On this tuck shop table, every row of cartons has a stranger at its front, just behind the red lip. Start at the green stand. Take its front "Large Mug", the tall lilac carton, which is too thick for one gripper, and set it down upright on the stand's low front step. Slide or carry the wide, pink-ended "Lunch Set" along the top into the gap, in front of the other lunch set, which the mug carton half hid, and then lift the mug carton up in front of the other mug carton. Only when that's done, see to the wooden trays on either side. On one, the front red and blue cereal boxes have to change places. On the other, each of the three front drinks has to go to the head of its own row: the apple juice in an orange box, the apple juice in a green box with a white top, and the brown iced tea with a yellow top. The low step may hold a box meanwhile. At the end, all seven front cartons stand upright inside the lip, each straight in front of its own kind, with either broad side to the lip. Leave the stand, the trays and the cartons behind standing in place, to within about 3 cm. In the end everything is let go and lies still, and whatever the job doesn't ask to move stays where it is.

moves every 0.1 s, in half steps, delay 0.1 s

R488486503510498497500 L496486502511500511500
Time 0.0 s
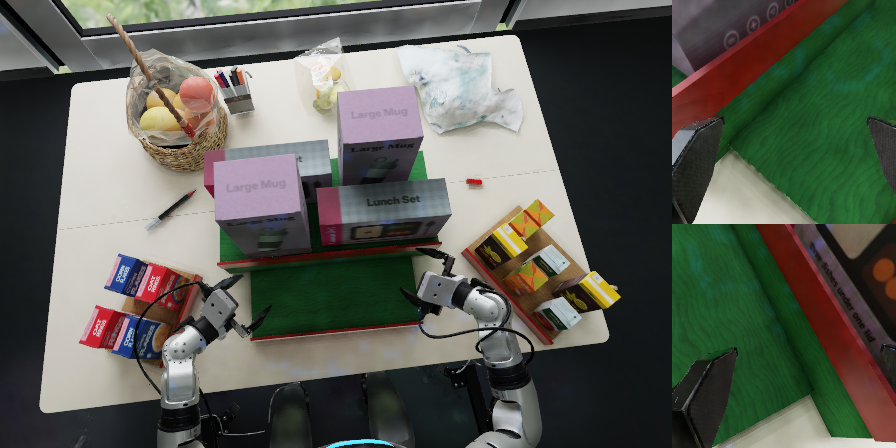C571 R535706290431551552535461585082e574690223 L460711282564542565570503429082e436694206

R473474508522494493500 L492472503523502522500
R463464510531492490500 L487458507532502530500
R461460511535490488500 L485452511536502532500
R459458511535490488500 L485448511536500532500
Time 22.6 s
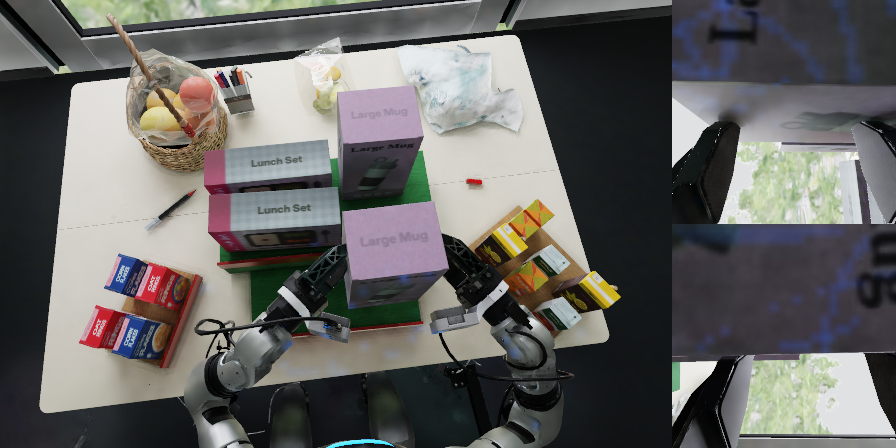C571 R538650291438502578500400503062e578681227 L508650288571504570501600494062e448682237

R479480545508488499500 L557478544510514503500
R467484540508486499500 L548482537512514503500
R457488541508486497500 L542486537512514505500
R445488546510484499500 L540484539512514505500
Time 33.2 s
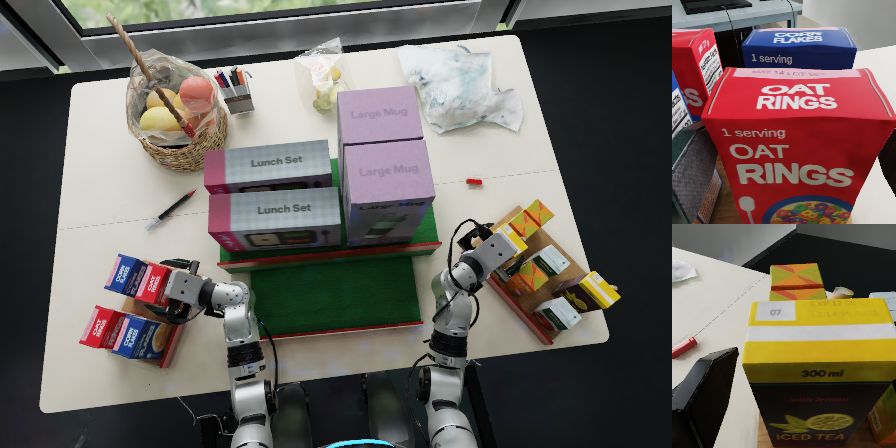C571 R586705305577531555558499419068e546699236 L408706284403513521521502598070e462699231

R502502500500500500476 L500504500500500500483
R502504500500500500484 L500504500500500500487
R500502500500498500485 L500504500500500500487
R500502500500498500486 L500504500500500498487
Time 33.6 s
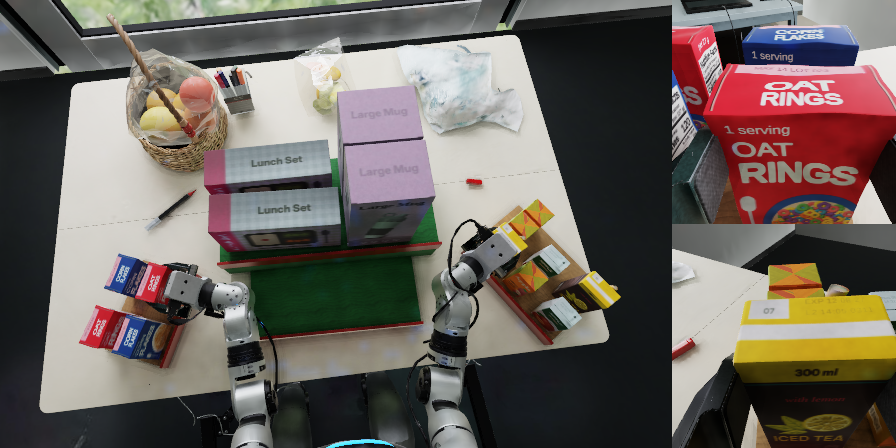C571 R586705305578531555558499419058e546699236 L408706284403513521521502598066e462700230

R500502500498498500486
R502486498 L500486500
R502468498 L500468500
R500452500 L500452500
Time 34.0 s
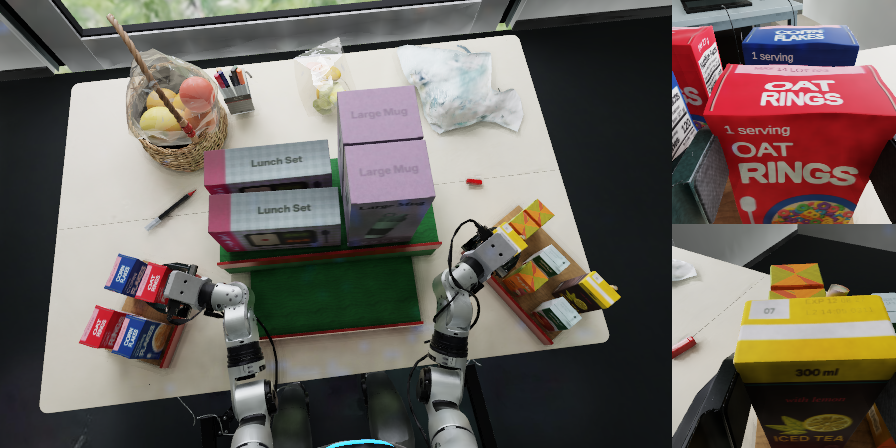C571 R586705305577533555560496420058e546698236 L408705284403514522522504597066e462699231

R502436502 L500442502
R502444504508502501490 L500458502
R502464502508502501490 L500476502
R502480502508502501490 L498490500
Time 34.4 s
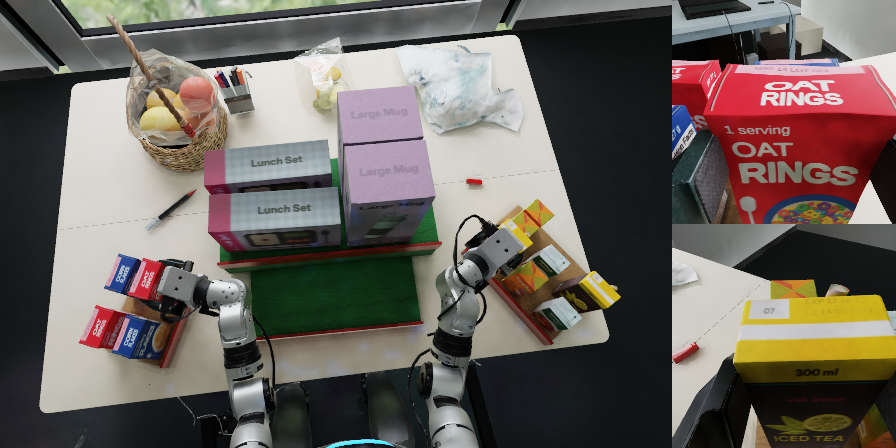C571 R586700305577534554559496419058e547697238 L408699284403514522522504597066e461699231

R502480504508502499490 L498490502
R502480504508502499490 L498490502
R502480504508500499490 L498490502
R500484504506500498490 L500492500
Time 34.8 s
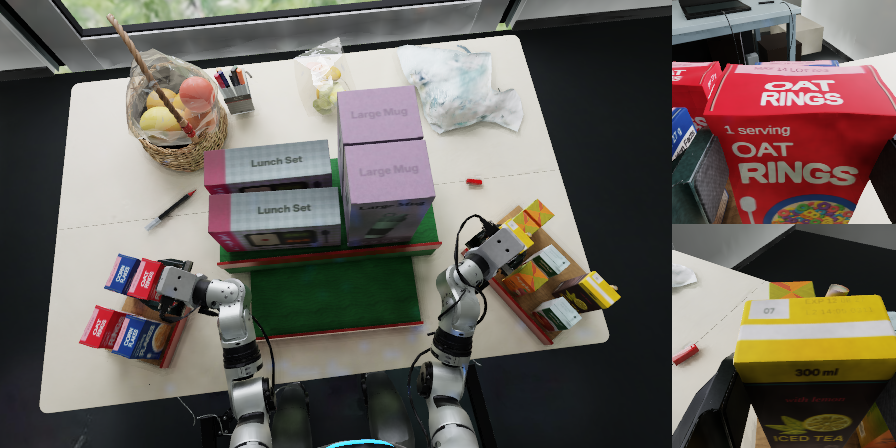C571 R586699305577533554559497419059e547697238 L408698284403514522522503597066e461698232

R500486504 L500494500
R500492502
hold
hold
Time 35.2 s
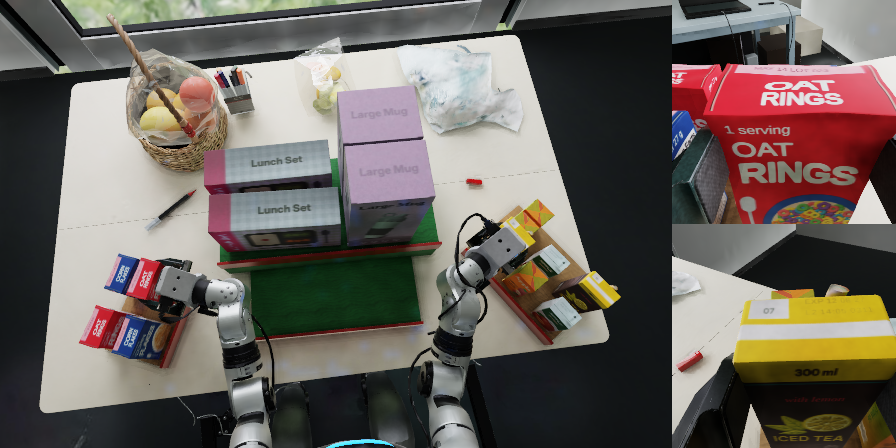C571 R586697305577531555559498419059e547697238 L408697284403514522522502598066e461699231

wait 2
R482496493500486500490 L524492500500516500490
R465494484500472500490 L548484497500532500490
R451492481500460500490 L566476498500544502490
R445492482498458502490 L574474503500548500490
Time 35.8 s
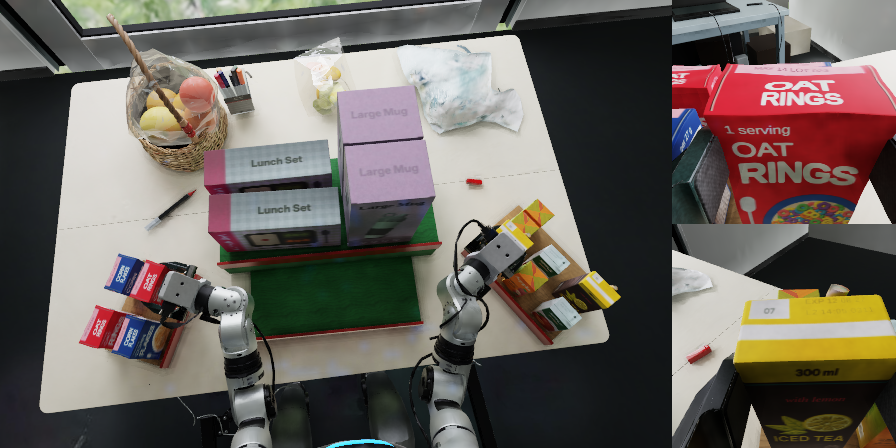C571 R583696303570531564568499427058e548699235 L413695283407514534535502594066e461702227

R441492482498456502490 L574476503500548500490
R443494480498458500490 L572482503500548498490
R439496480498458500490 L572484501500548498490
R433496480498458502490 L574486501498548498490
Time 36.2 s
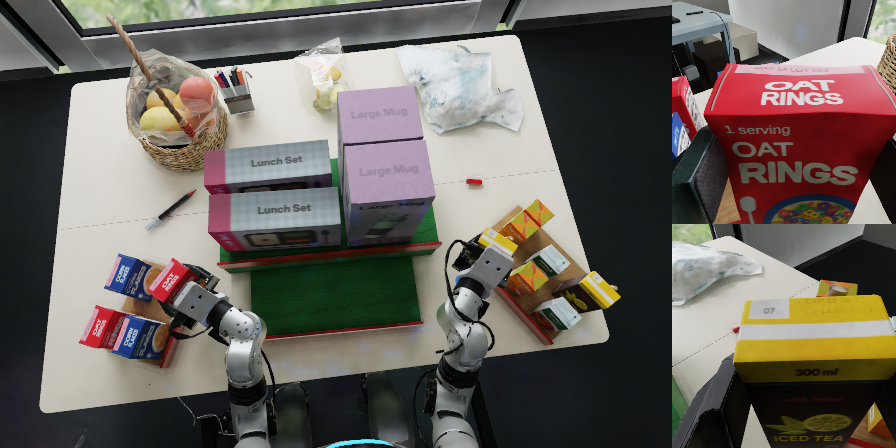C571 R572694300552530580584499446059e549702229 L425691284420513559559501581066e461705220

R429498479498458502490 L570488501498546500490
R429500479498458502490 L568492501498546500490
R423500481498460502490 L562496500498544500490
R417500482496462502490 L562498500498544498490
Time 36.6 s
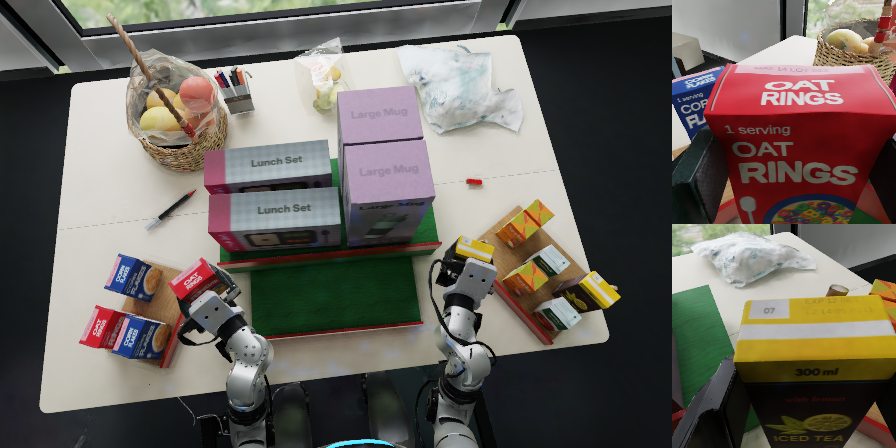C571 R560692297530530591595499469059e550704226 L437687284439512578579501561066e460707217

R435504486496472502490 L546502499496532498490
R435510488496476502490e496504494 L544506501496530498490
R429508489496480502490e492504495 L544510501496530500490
R428508491496480504490 L540510501496528500490
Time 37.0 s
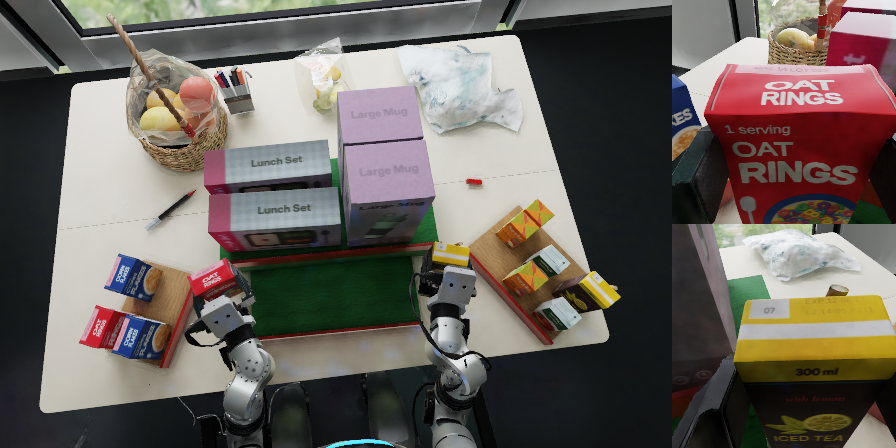C571 R548691295516530594599498484059e548704226 L445686285456512589590501544066e459707215

R428512491496482504490 L556518506496528498490
R430516491496484502490 L567526511496528498490
R430518493498484502490 L571530511498528498490e493502482
R438528498498488502490e501506486 L567540515498522498490e495502482
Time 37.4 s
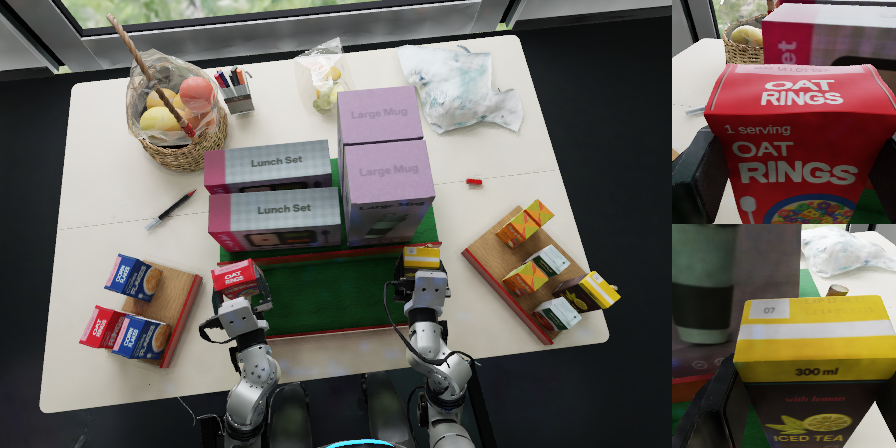C571 R534691294503530595600498498059e546704226 L457688287474512596596501526066e458707212

R444538500496494502490e503506482 L563552516496516498490
R448544503494494502490 L557554516496512498490
R464548502 L541558511498508500490
R482556503 L528562508
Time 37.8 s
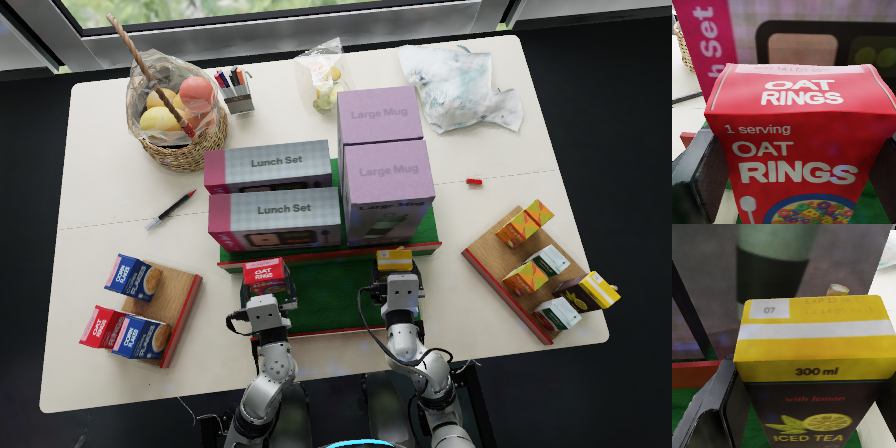C571 R524696294498530595600498503059e547705223 L468696290484513598599501516066e458708210

R496560502 L512566505
R500558502 L502564502
R504538500500504504524 L496544498500498498517
R506520500500504502524 L494522498500498498517
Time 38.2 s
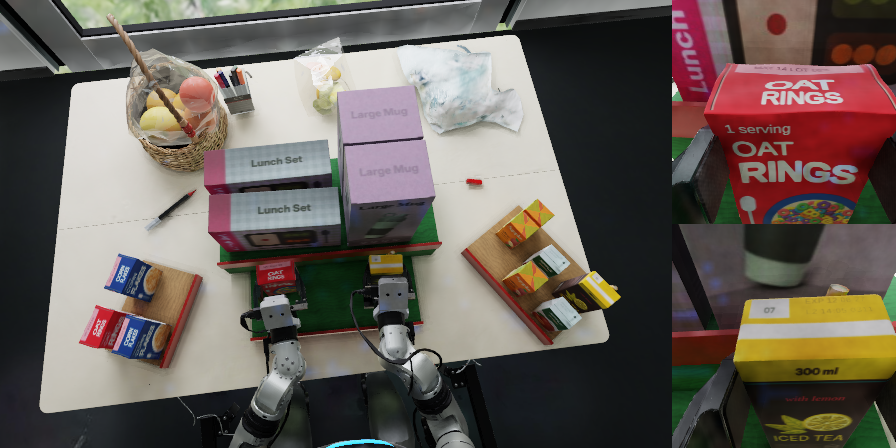C571 R523705294498530595600499503065e549706219 L470706290484513598599502516070e458708207

R506510500498504502516 L494508498500498498512
R508520499494504500500 L494510496
R508520499494504500500 L494510496
R508518497494504500500 L494510496
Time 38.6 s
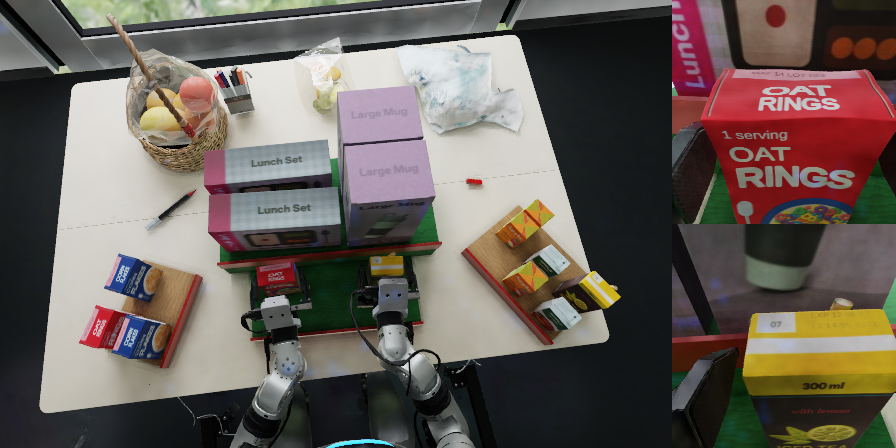C571 R523705294498529596600500503081e549707219 L470706290484513598599501516081e458709206

R508514497494502500500 L494506498
R506488494 L496480494
R503462490 L497456492
R497436486 L503430486
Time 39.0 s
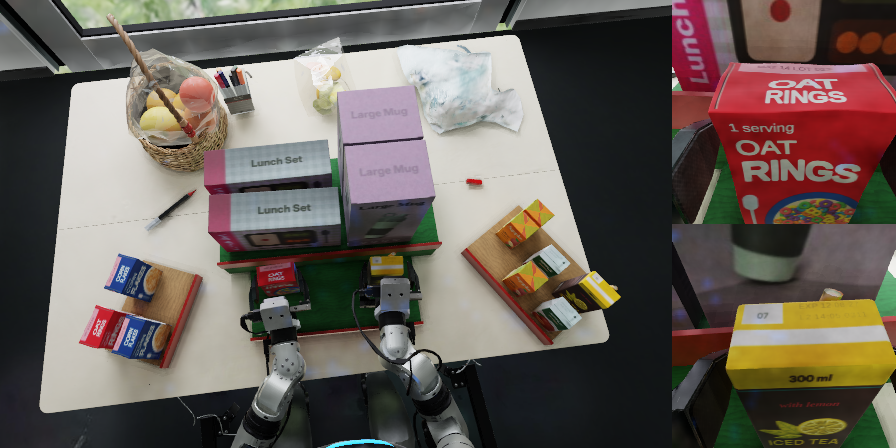C571 R524703294500531595600499501081e547706220 L469703290483513598599502516081e459709207

R497426482 L505420484
R499452486 L505448486
R501484490 L503480492
R500502496
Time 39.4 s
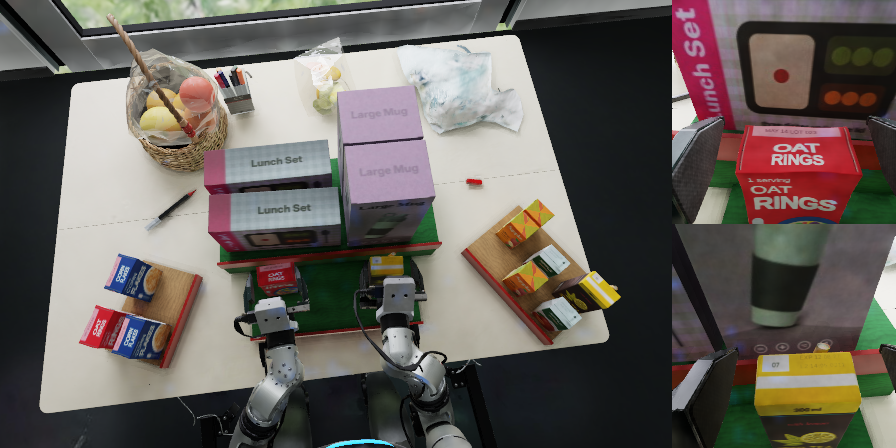C571 R524693292500530595600500501081e543705225 L470693288483513598599501517081e459708211

R494500498
R494500498
R494500498 L504498500
R496500500
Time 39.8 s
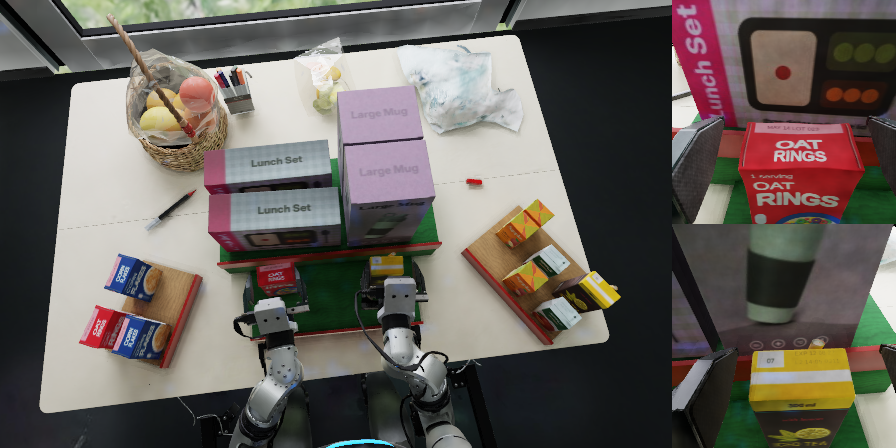C571 R524694292499531595600499501081e543705225 L470693288484513598599501516081e459708211

hold
hold
hold
R522496499502510500500 L481494491500486500500
R544492497504518502500 L459490483500470500500
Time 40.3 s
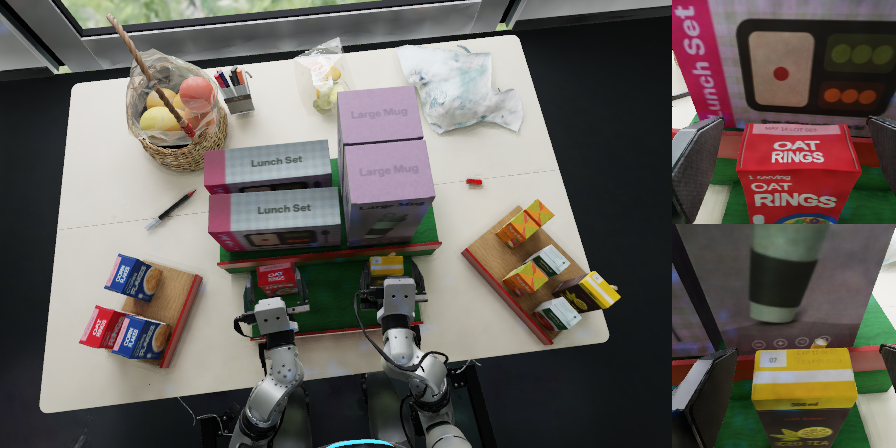C571 R524693292499531595600499501081e543705224 L469693287482513597598501518081e460708211

R572490497506528502500 L441488478500460500500
R586490496508534503500 L433488476500456502500
R562494498506524502500 L453492483500470504500
R564496496506524500491 L451494481500472504500
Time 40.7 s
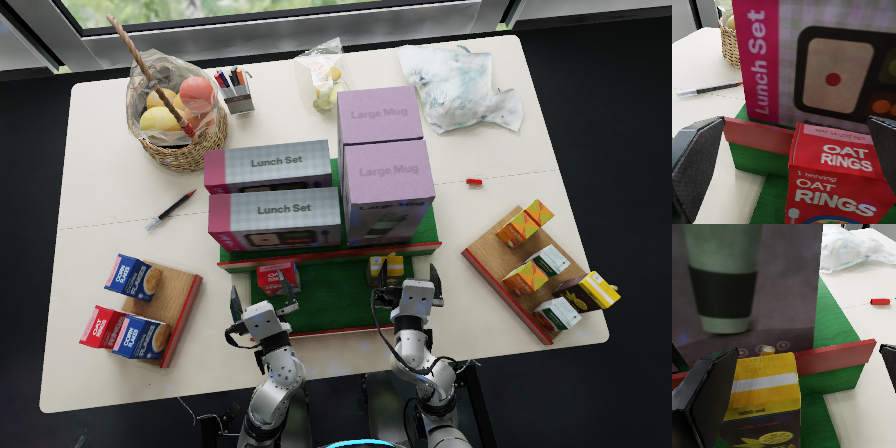C571 R536692291513528595599502486081e545706222 L460691284461514591592500539081e463709212

R574498497506528500491 L439494478500468502500
R564500496504524500494 L449494481500472502500
R568502497504524500500e529500484 L443498478498472502500
R578506495504526498500e534500478 L434498474498468502500
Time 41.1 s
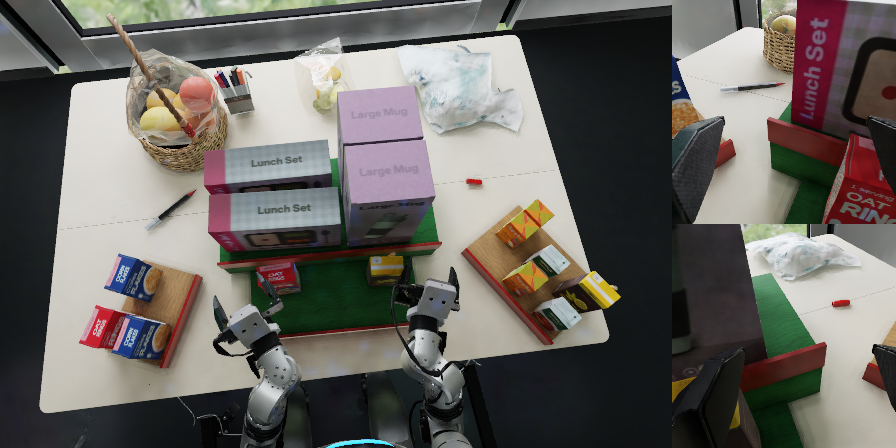C571 R546692291525525593596503473072e548706220 L451690281447514584585501553081e464709212

R566506496504524500500 L443498476500472502500
R562508498504522500500 L440500474500472502500
R574510497504526498500 L432502471500470502500
R573512495504524496500 L432502471500470502500
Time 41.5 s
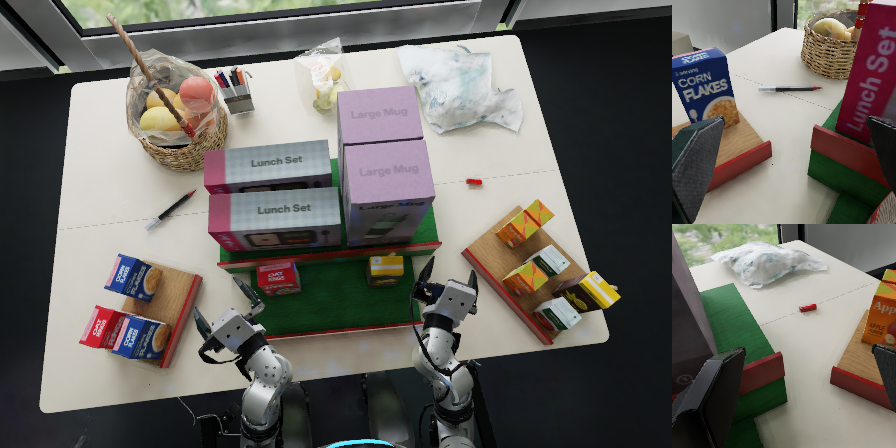C571 R557694290537524590592503461072e552706217 L441690276434514573574500567081e464709212

R576512495504526496500 L430504469498468502500e480496495
R585512494504530494500 L424508467496466502500e478496497
R575510495504526494500 L439510476498474500500
R577510493504526494500 L438512474498472498500
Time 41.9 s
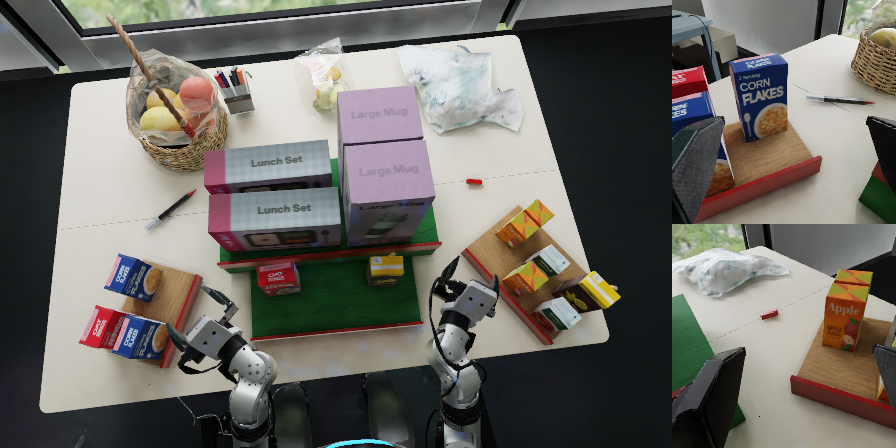C571 R569696290550522584586504448072e554706214 L428690271421513560560501580081e461708211

R583512493502528494500 L430510469498468500500
R575510493502526494500 L438508472496472500500
R575510491503526492500 L438504474498472502500
R573508491503524490500 L438504472498470502500
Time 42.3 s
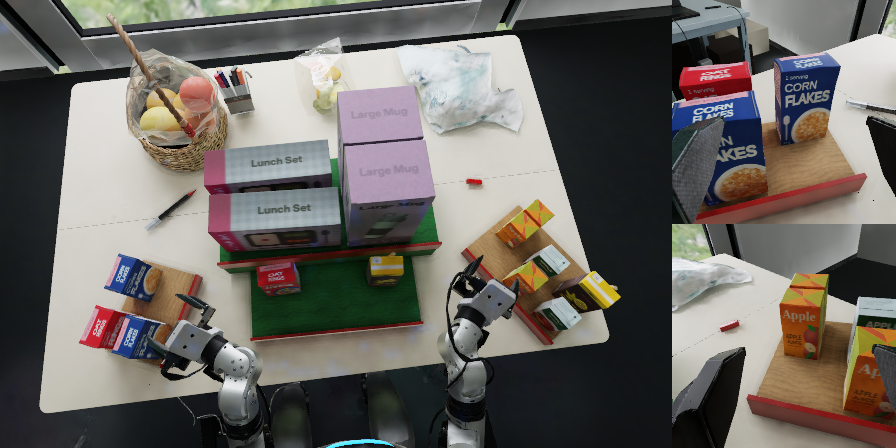C571 R579699290561520577578504438072e556706214 L418691266413515547547500588081e460708211

R573508491501524490500 L438504472498470502500
R551504491501518492500 L459502481498480502500
R543500493501516492500 L467502484498484504500
R541498493503514492500 L469502486498486504500
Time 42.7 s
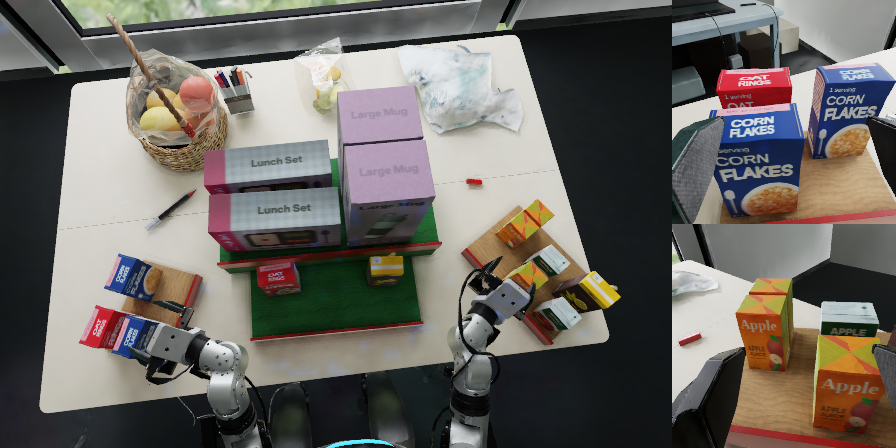C571 R588701289569518570571501430072e556706214 L411692263407515535535501594081e458707212

R540500495500512494500 L469500486500484504500
R536496494502512494500 L473500488500486502500
R532494494502510494500 L477500488500488502500
R528496494503510492500 L479498489498490504500
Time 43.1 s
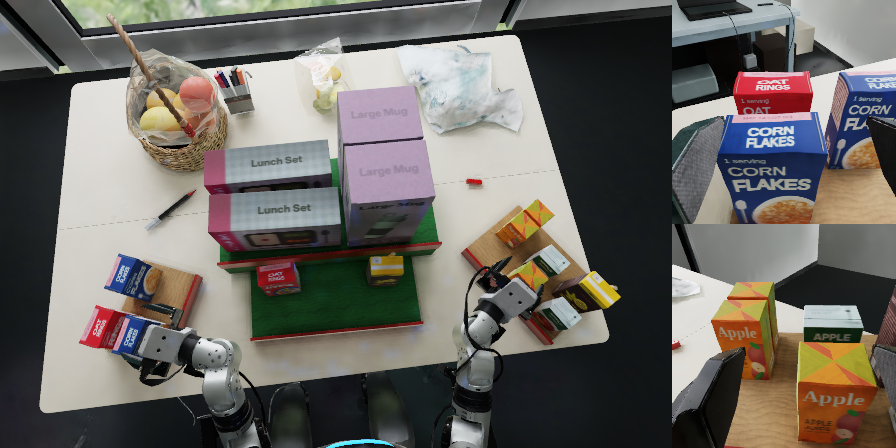C571 R593702289573517567567501426072e557705215 L406693261405515528528500596081e458707213

R526496494501508492500 L479498491498492504500
R526494494501510492500 L481498491498492504500
R524492496500508494500 L482498493498492502500
R520492495502506494500 L488496495500494504500
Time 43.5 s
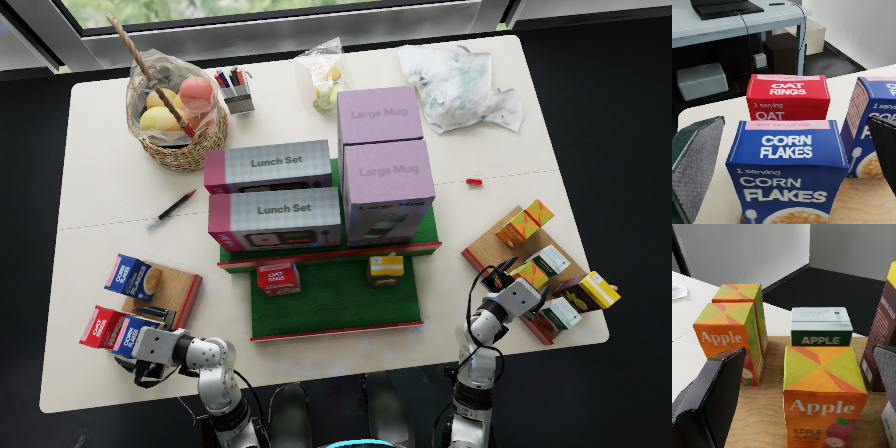C571 R595703289575516564565500424072e557705215 L403693259404515523524501597081e457707213

R516492495500504494500 L492496497
R512490495500504494500 L496496498
R510492495 L496498498
R510492495
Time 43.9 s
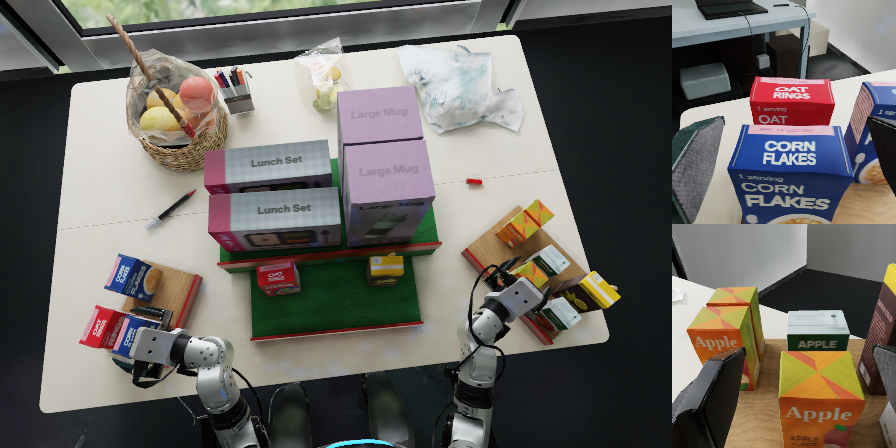C571 R596703289576516564564500424072e557705215 L403693259404515522522500597081e457707213

R510492495
R508494497
R504496496
hold
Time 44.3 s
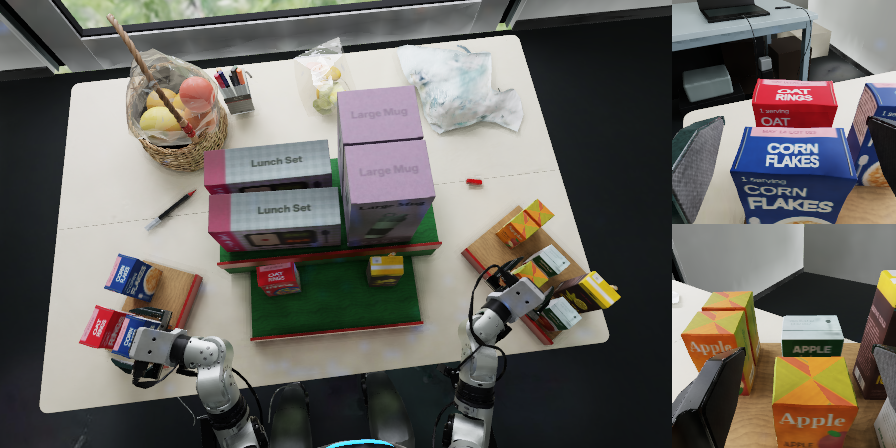C571 R597702288577514563563499423072e557705215 L403693259403514521522501598081e457707213

hold
hold
R506524500 L498526502
R510550501500498500500 L494552504500502500500
R510566505 L492568503
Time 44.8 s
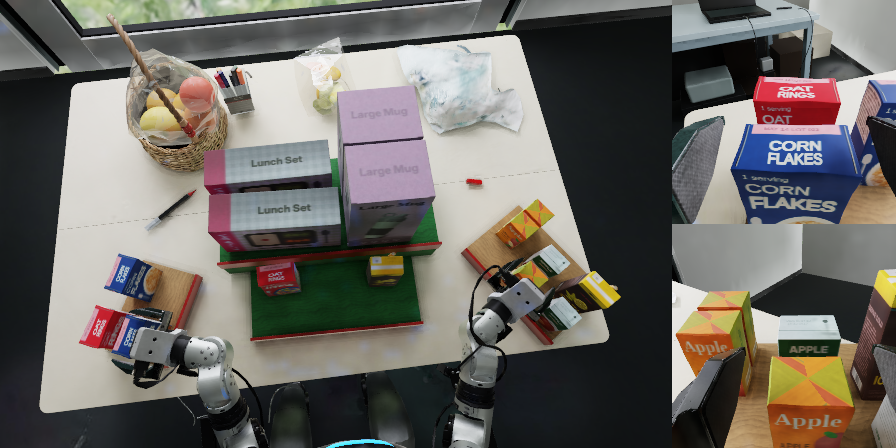C571 R598705288577514562563499422072e557705215 L402697259403514521522502598081e457707212

R505566508 L492562505
R503548508 L494546506
R500526506502498500460 L496522504502500500471
R496508504502498500460 L498508502500500500470
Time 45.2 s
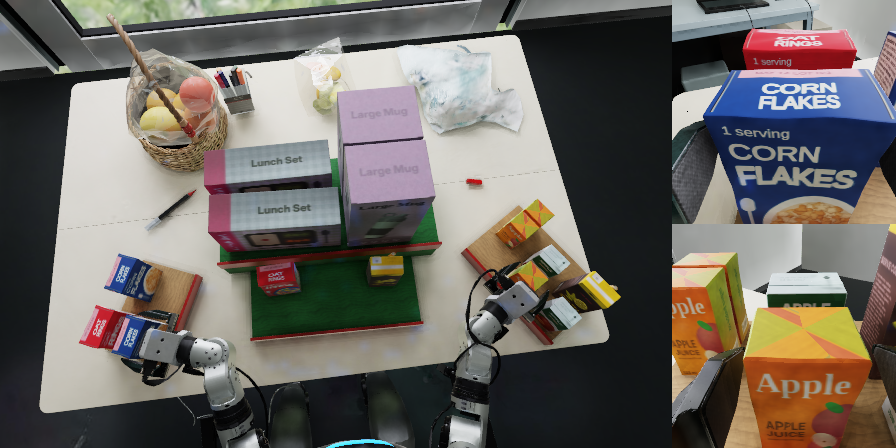C571 R600714288577514563563498423058e556706214 L400706259403513522522502598070e459708208

R494502504502498502473 L500502500500500498483
R496504502500498502485 L500502500500500498486
R496504502500500502487 L502502500500502498486
R496504502500500502487 L502502500500502498486
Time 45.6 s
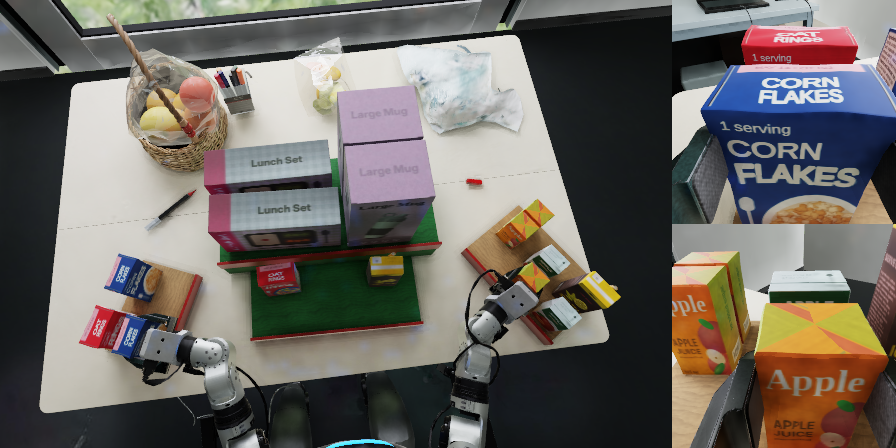C571 R600714289576514563564499423045e556706214 L400706259403513522522502598067e459708208

R496504502500500502487
R496486502 L500484500
R496468502 L500466500
R498450502 L500450500
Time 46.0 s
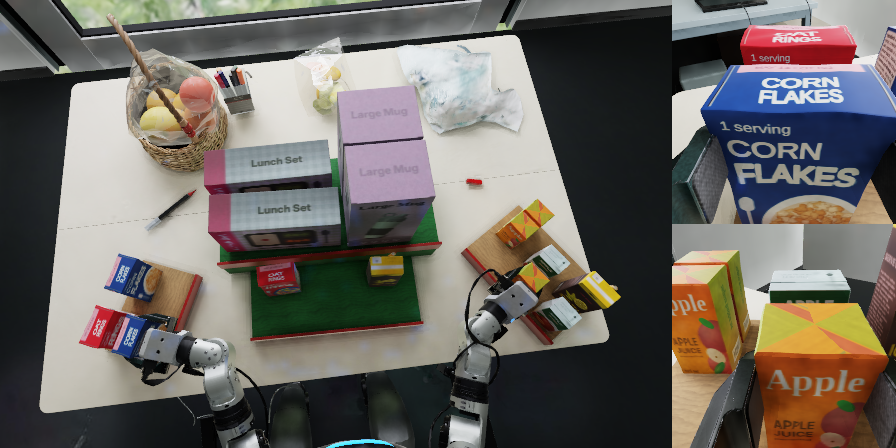C571 R599713289576516563564498423045e556706215 L401704260404515523524503597067e458708209

R502438500 L500442500
R504458500 L500462500
R502476502 L500482500
R504486500 L500494500
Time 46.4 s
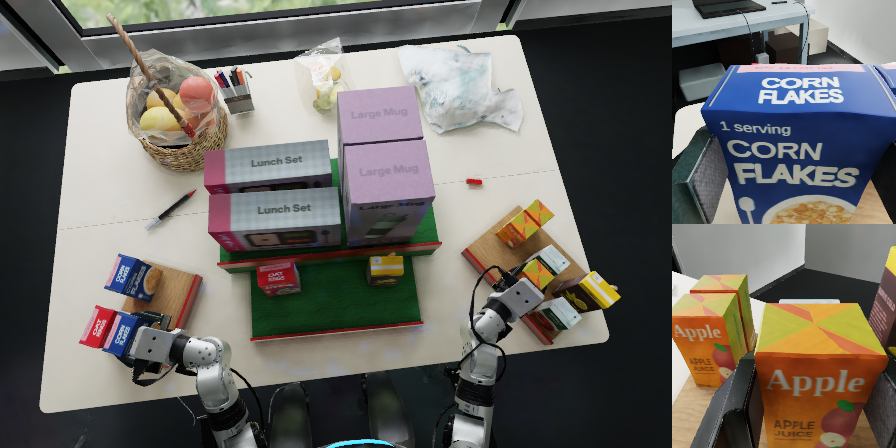C571 R599707289576516563564498423045e557705215 L401698259404515523524503597067e457707211

R504486500 L500492500
R504486502 L500492500
R504490500 L500492500
R502494500 L500494502
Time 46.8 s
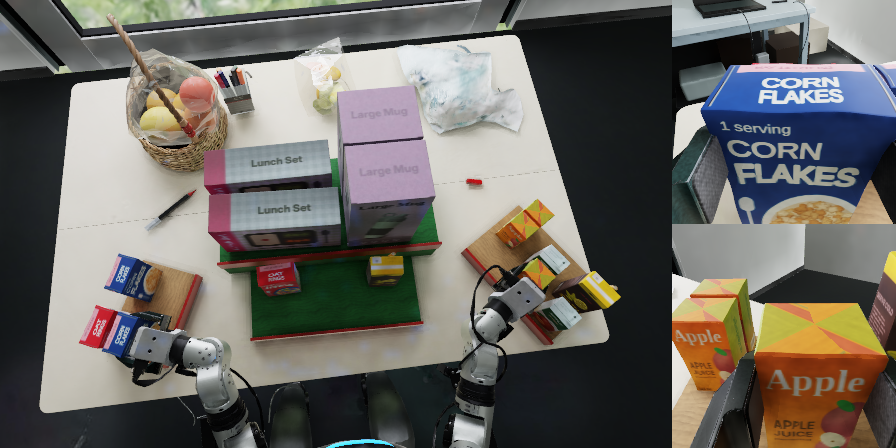C571 R599706289576515563564499423045e558705215 L401698259404515523524502597067e456707211

L500496502
hold
hold
hold
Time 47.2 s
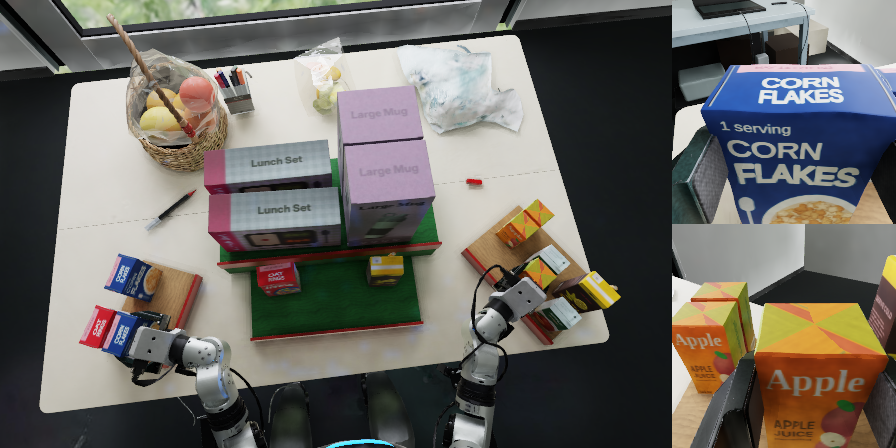C571 R599706289576515563564499423045e557705216 L401697260404514523524501597067e456707212

R487482519 L506488528500514500490
R474466536 L512476555500528500490
R476474530 L511482549498526500490
R472476530 L515486551498528500490
R467468538 L516480561498532500490
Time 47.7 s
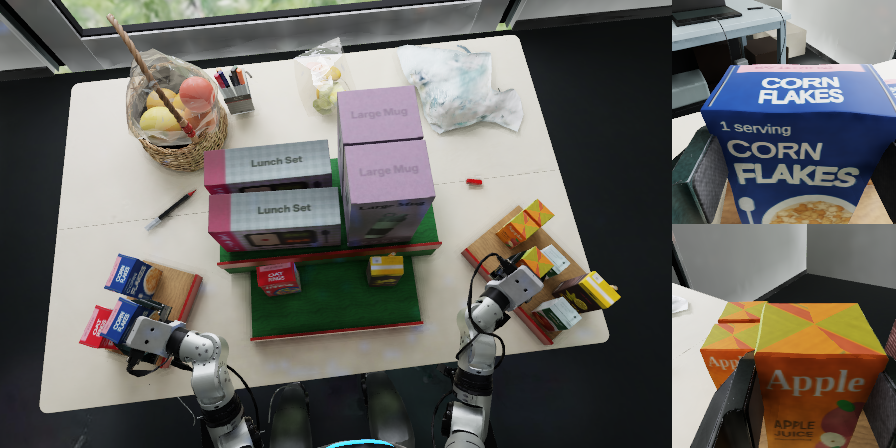C571 R596700294577514562563500422045e556703222 L402693267407513535536501593067e454705214

R465464542498500498490 L516480561498530500490
R465500540494504498490 L518492561496516498490
R463526542494506498490 L522500566496502498490
R465552540496504498490 L520526557498482498490
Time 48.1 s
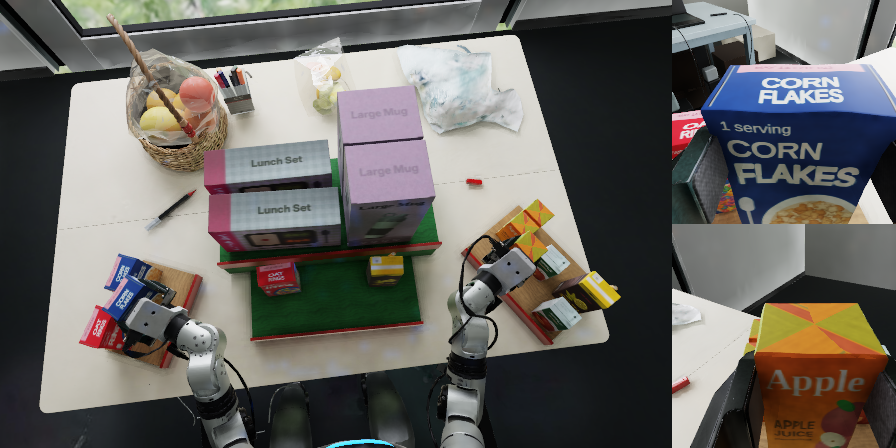C571 R590697302578515561562500421045e554701229 L405689280413514548548500588067e453703220

R470568532 L513554539496466500490
R481554521 L509550523496470502490
R483544515 L505544512496476506490
R485540513 L505546508498480506490
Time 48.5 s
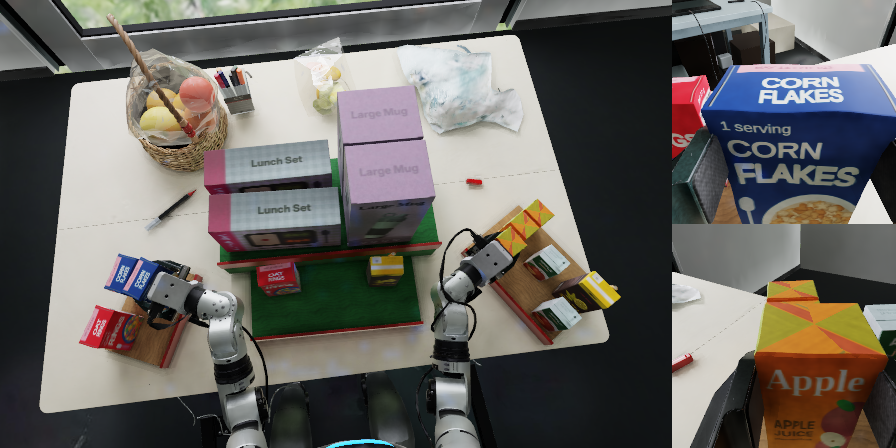C571 R587707305579515559560499420045e550701232 L407697284406515532532501595067e458701228

R487546509 L505554508500488504490
R489548509 L504554506
R489528507500498498528 L504532504502500504516
R489512507500498498528 L506514504500502502516
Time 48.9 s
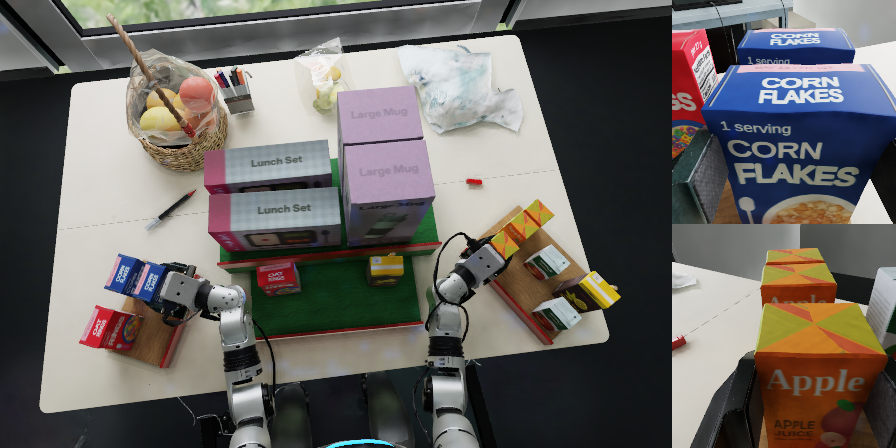C571 R587714306579514559560500420052e548701232 L407706284404514525526501597071e460700229

R488510505496496500519 L506506504498502502511
R488504505 L506500506
R486502505 L506500506
R488502505 L508498507
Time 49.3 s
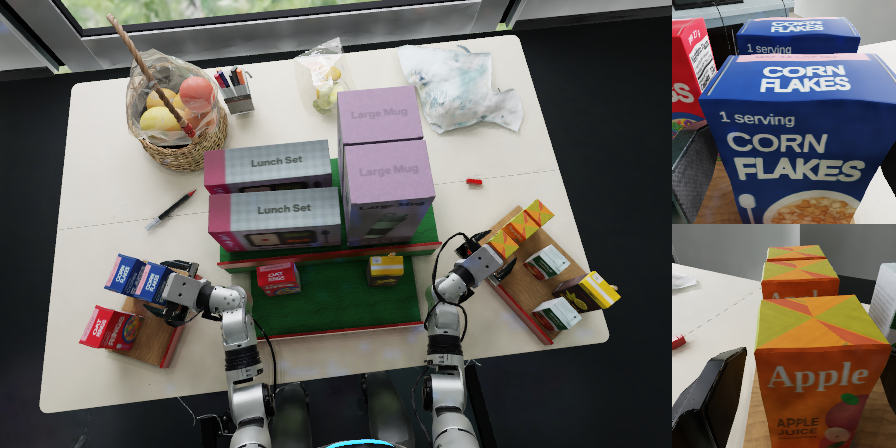C571 R587715306579514559560500420071e548700233 L407707284404514525525502597081e461700229

R490502503 L506496506
R490482499 L508474503
R488460497 L510452501
R488438493 L514428497
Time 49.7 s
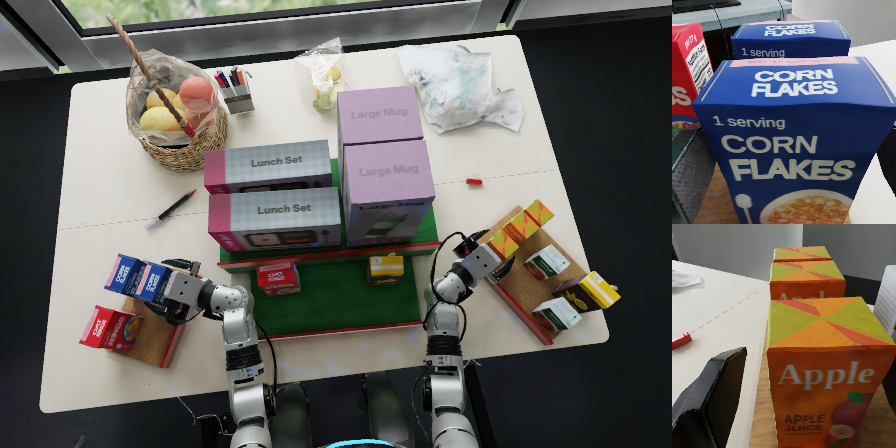C571 R586712306579514560561499421071e548701232 L408704285404513527527502596081e461700230

R487430491 L514420495
R493452491 L510446497
R496480496 L504478498
hold
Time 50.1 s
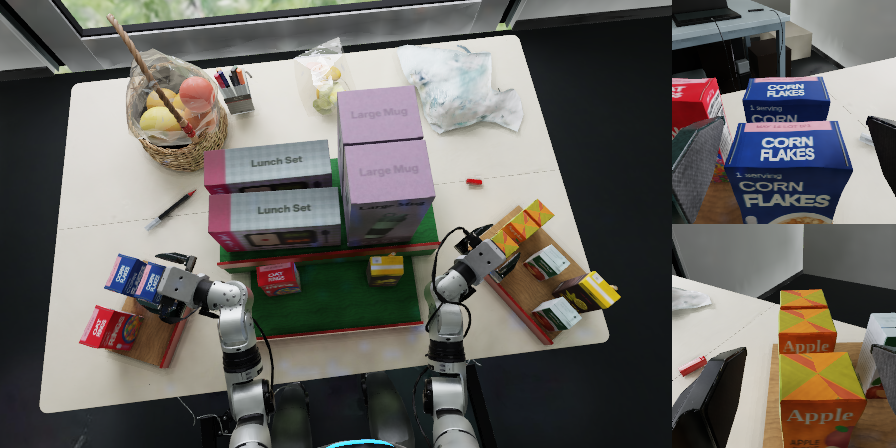C571 R584702305579513560561499421071e549701232 L410694285404513527527502596081e461699231

R502504498
R502504498
R502504498
hold
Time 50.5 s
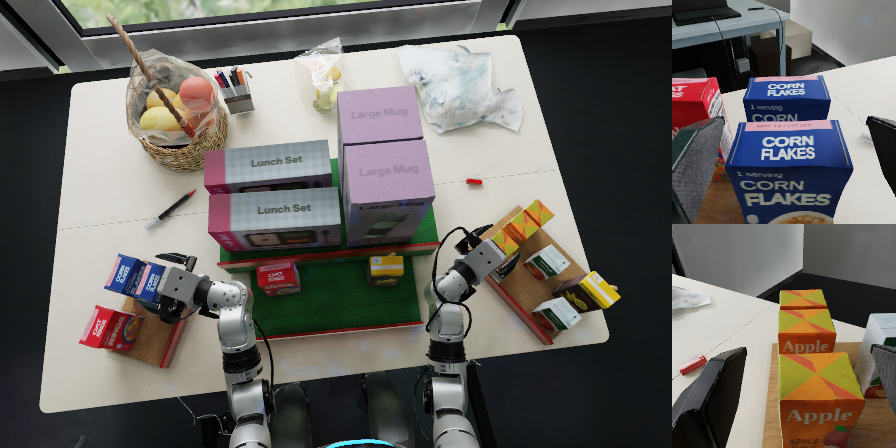C571 R584703305579514560561499421071e549701232 L410694285405513527527502596081e461699231

hold
hold
R509496489 L522494501500518498500
R518492477 L546488503500534500500
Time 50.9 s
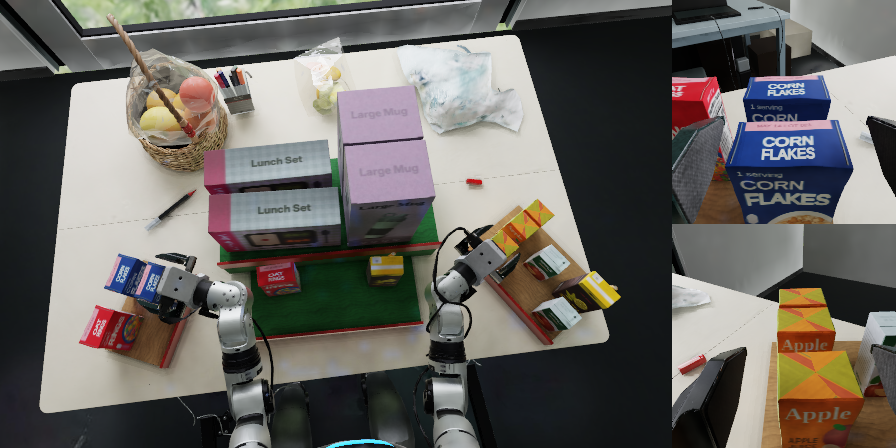C571 R584703304578514560561498421071e550702230 L411693284405514528528502596081e460700229

R526488466 L562486506500544500500
R533484458 L567488511500548500500
R537486454 L570490509500548498500
R537486452 L574494507498548498500
